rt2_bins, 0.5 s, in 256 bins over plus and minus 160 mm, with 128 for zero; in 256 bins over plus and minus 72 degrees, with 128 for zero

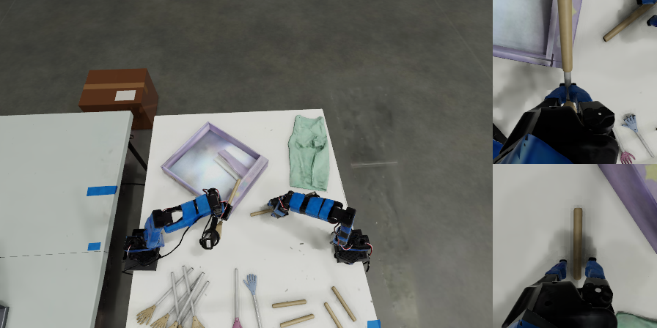R 124 -92 33, 9 19 -98, 96 25 14, 32. L 79 71 97, 2 -9 -100, -40 -91 7, 8. Camera -162 14 911, 47 -1 -88, 0 -100 1

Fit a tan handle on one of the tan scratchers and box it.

0 128 128 128 127 128 127 183 194 154 129 124 133 202 255
